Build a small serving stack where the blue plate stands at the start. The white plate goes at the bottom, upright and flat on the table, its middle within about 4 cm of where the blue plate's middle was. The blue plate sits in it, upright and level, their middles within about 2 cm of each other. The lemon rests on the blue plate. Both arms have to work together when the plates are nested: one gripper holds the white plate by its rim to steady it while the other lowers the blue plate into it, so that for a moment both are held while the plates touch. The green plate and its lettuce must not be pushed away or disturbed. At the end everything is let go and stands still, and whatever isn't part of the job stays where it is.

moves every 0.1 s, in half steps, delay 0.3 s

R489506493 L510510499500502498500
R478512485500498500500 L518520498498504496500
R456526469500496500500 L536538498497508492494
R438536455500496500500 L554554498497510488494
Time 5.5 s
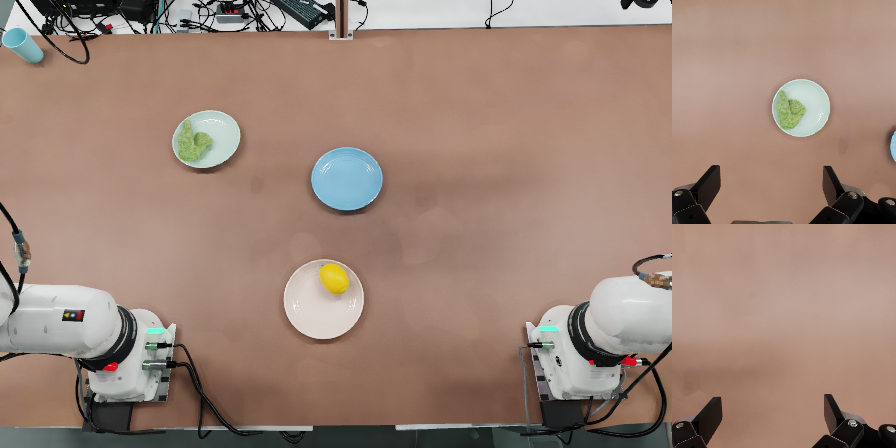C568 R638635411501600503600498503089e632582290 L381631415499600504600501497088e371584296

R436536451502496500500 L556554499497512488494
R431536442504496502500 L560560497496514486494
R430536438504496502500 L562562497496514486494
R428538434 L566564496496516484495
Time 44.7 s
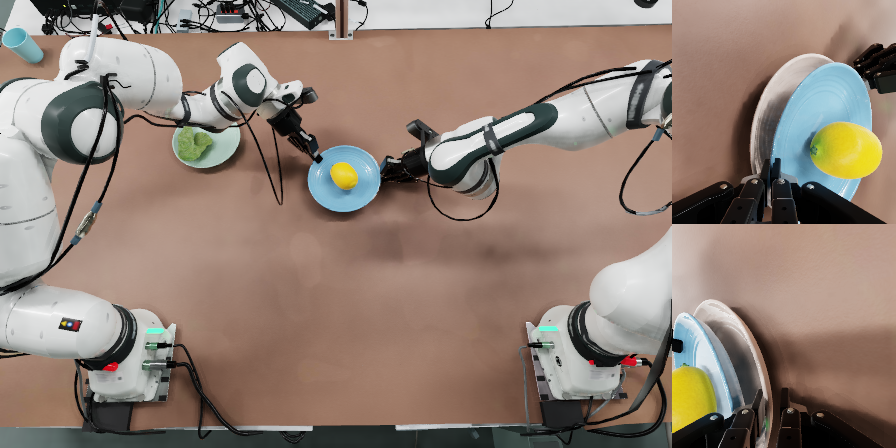C568 R523747384431572506572569495018e644628349 L481741396555574462553434447005e388620342

R583416472500498496532 L511502511495502509495
R579422468500498496520 L514504514493500511495
R575442467499498494517 L516504518493500511495
R569458468499498492519 L515506520493500511495
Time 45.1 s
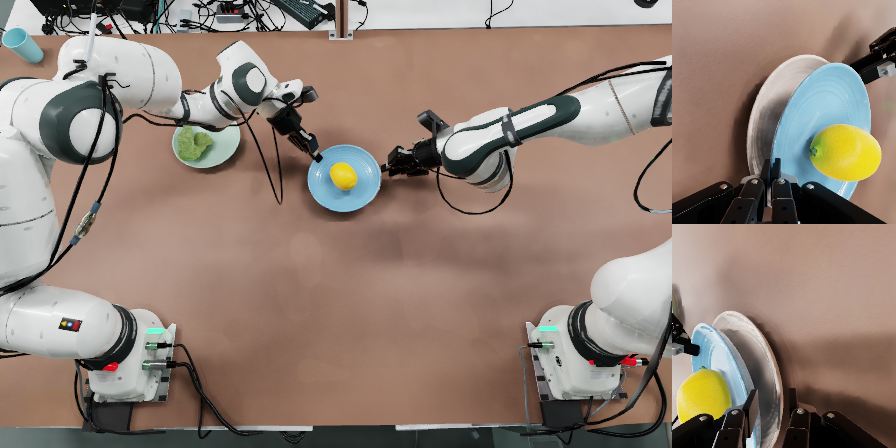C568 R529737386429570507570571495033e651623344 L481740395555575462553434447005e389620342

R559470471499500492514 L513508523493500509495
R549474474499500494514 L511508523493500507495
R543480475499500494500 L509508521493500507495
R540482477499500494500 L506506519493500505495
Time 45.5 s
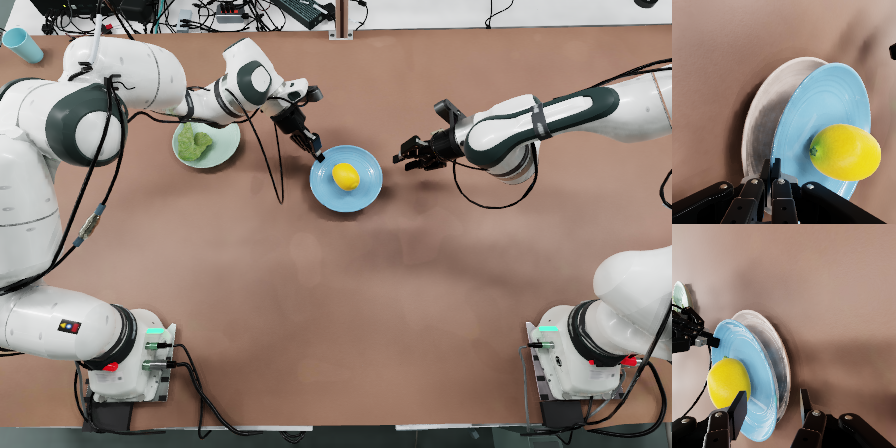C568 R537728385429570506570571496063e658616337 L483740396552576461555436447005e391621342

R536486480499500494500 L506506519495500505495
R536488482499502494506 L504504518495500505495
R536488482501502494506 L504504516495500505495
R536486482501502494505 L504504514495500505495
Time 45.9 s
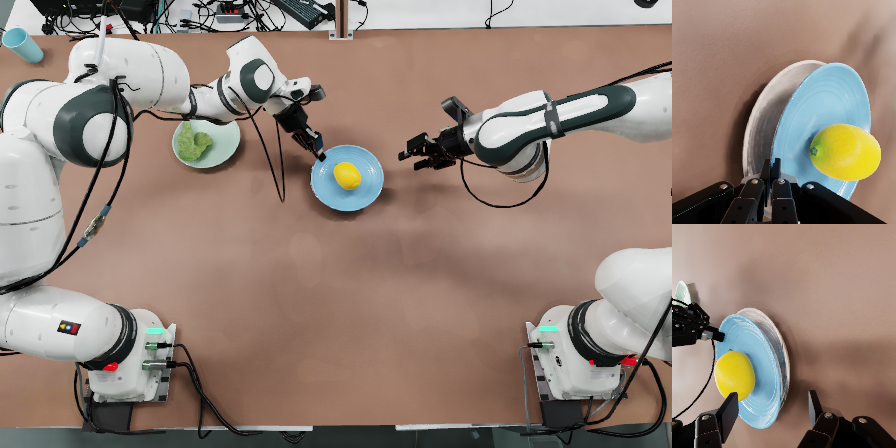C568 R539725384429570506570571496065e661613334 L484740397551576460556436447005e391622342

R534490482501500494500 L504504514497500504495
R530494482499500494500 L504504516
R526498483499500494500 L506500515
R524500485499500494500 L503500512
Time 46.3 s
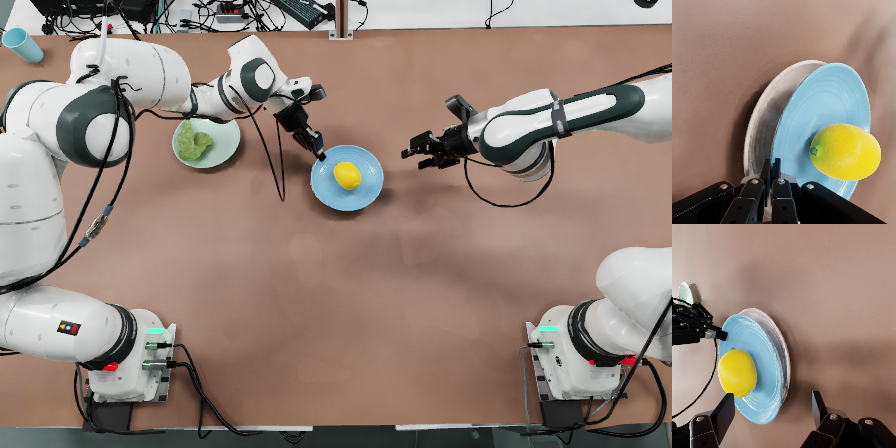C568 R541723384429570506570571496071e663612332 L483741397550576459556436448005e392623343

R522500485501500494500 L503498506
R522500485501502494500
R521498487501502494500
R515500492 L498496498
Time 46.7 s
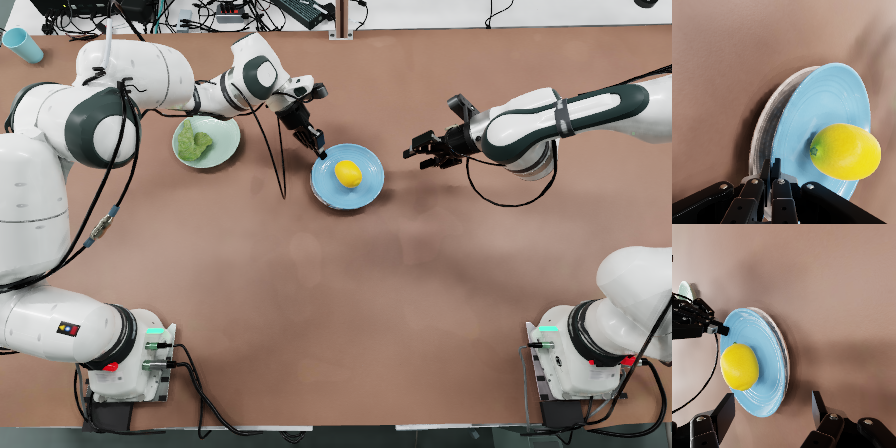C568 R542723383429570505570571496071e663611330 L484741399549577459557436449005e393625344

R510500497 L498496498
L498496498
R496498502 L498496498
R495498505 L498496498
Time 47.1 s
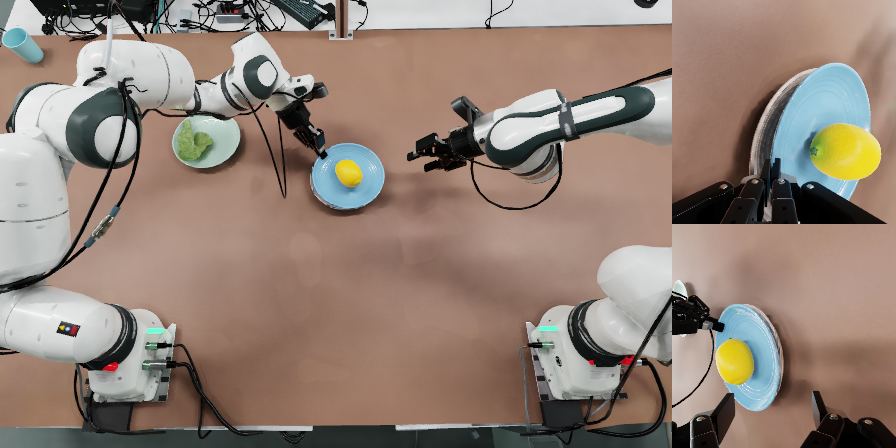C568 R545723381431573506572569495071e663609328 L484741399549577459557436449005e393625344

R495498505 L498496498
R495498505 L498496498
R495498505 L498496498
R495498505 L498496498
R494498503 L498498498
R494500503 L498498496
R494500503 L498500496
R494500501 L498500496
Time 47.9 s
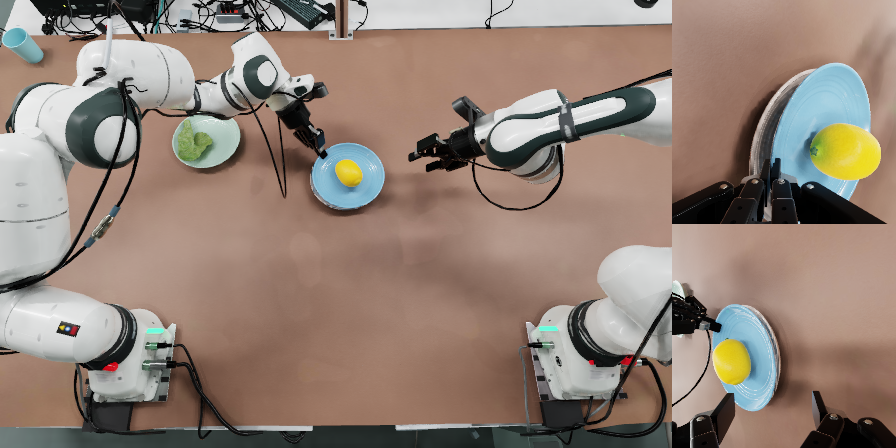C568 R545723381432573506573568495071e663608328 L484741399549577459557436448005e393625344

R494500501 L498500496
R494500501 L498500496498500500514
R494500501 L498500496498500500510
R494500503 L498500498500498500510
R496500502
hold
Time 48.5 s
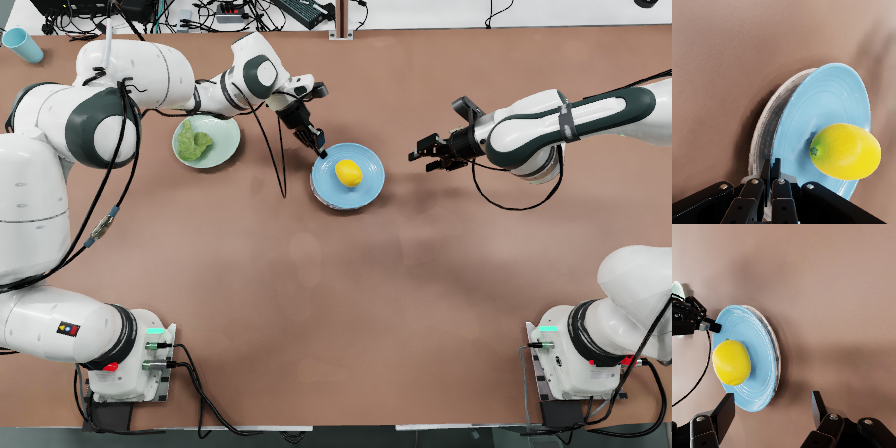C568 R545723381432573506573569495071e663608328 L484741399549577459557436448015e393625344

hold
hold
L504502503
L504502503
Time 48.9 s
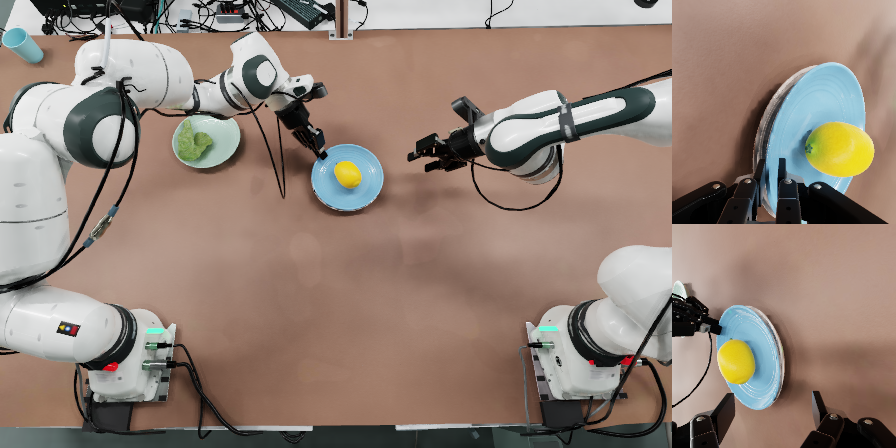C568 R544723381431572506572569495071e663608328 L484741398549577458557436449014e393624343

L504500502
L504500502
L504500500
L498490504
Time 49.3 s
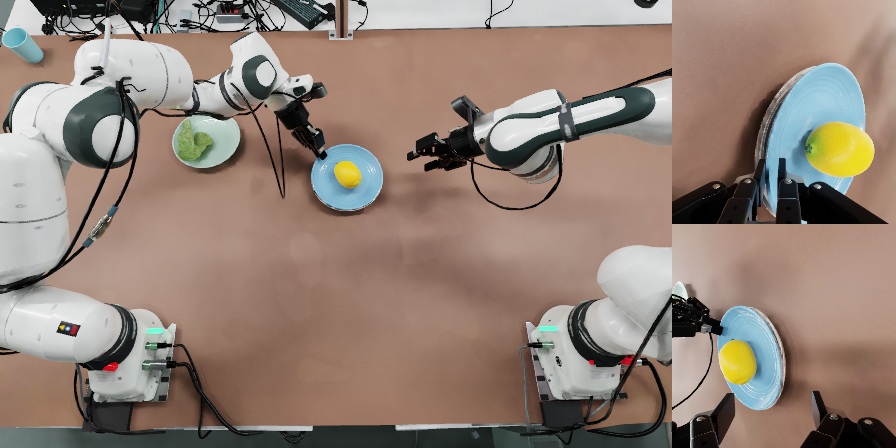C568 R544723382431572506572569495071e663608328 L483741399549577459557436449014e393624343

L493482509
L486468516
L476458519
L467448524498502500508
L459440525496502500508
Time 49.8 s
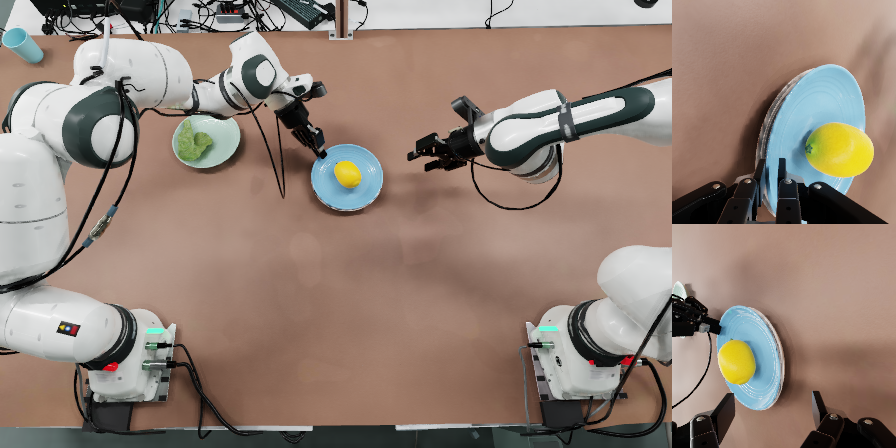C568 R544723382431572506572569495071e663608329 L483740400549577460558437448014e392623343

L455436530496502500524
L454434534496504500516
L452436536498504500531
L452438538498504502518
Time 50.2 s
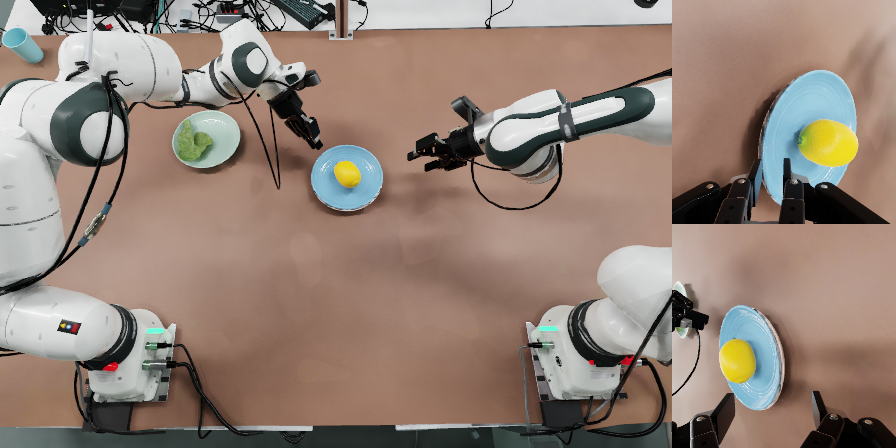C568 R544723382431572506572569495071e663608329 L479731403550577460558436449023e389620342

L456446535498504504526
L457452531498504504514
L467466524498504504515
L472476519498504504505
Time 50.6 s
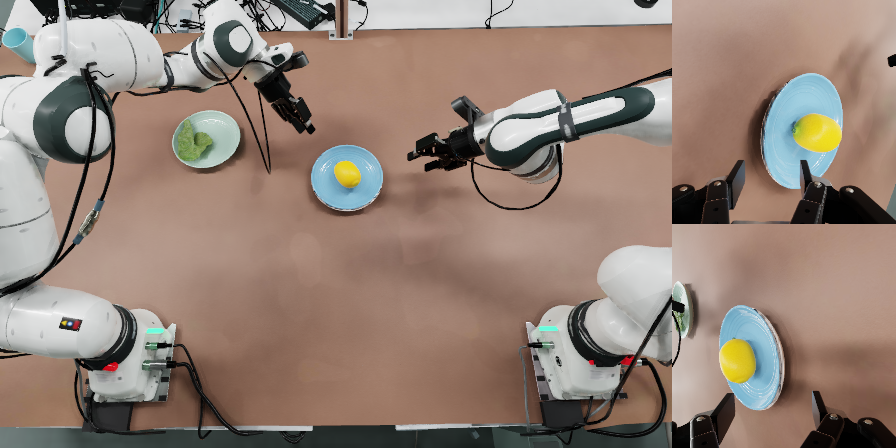C568 R544723382431572506572569495071e663608329 L473721409551576460557435450055e386617341

L479490513498506504500
L485498508498506504500
L489502505498506504500
L489504505498504504500
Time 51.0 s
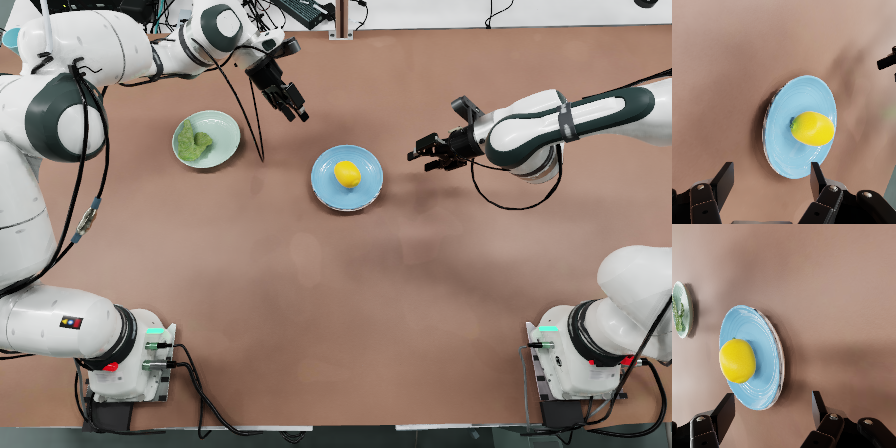C568 R544723382431572506572569495071e663608329 L469716411552576460557435450070e384616340

L489504507498504504500
L489504507498504504500
L491504507
L497506508
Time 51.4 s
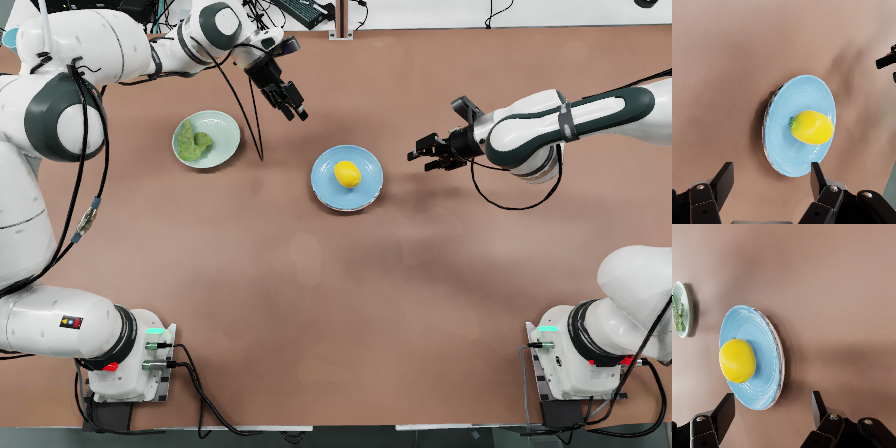C568 R544723382431572506572569495071e663608329 L469715411551576460557435450070e384616341

L503508506
L504508503
L506506501
L504502500
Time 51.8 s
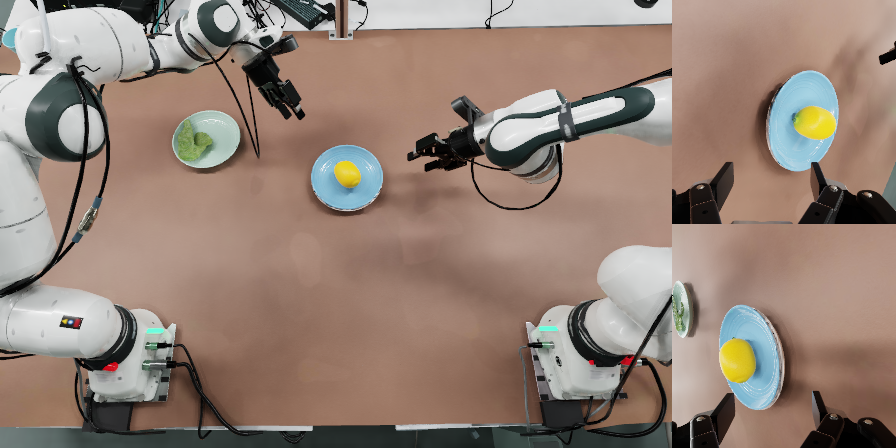C568 R544723382431572506572569495071e663608329 L467715412549577459557436449070e384617341

hold
hold
hold
hold
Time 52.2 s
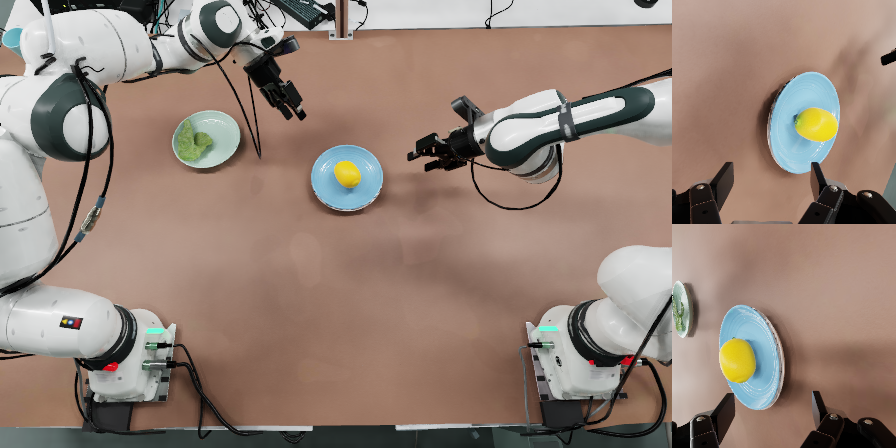C568 R544723382431572506572569495071e663609329 L468716412550576458557435449070e385618342

hold
hold
hold
hold
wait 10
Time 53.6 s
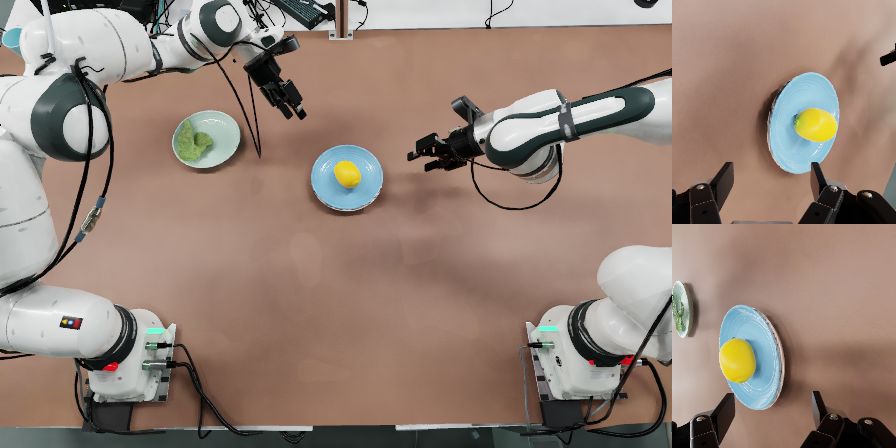C568 R544723382431572506572569495071e663609329 L468716412549576459557436449070e385618342

hold
hold
hold
hold
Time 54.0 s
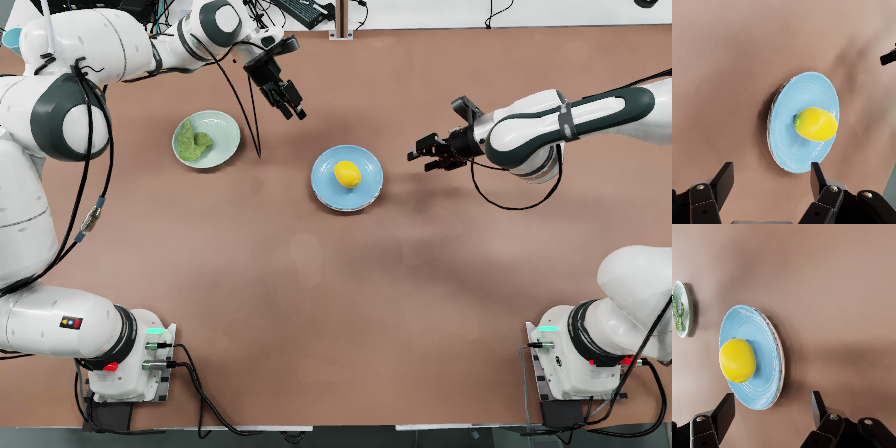C568 R544723382431572506572569495071e663609329 L468716412549576458557435449070e385618342

done
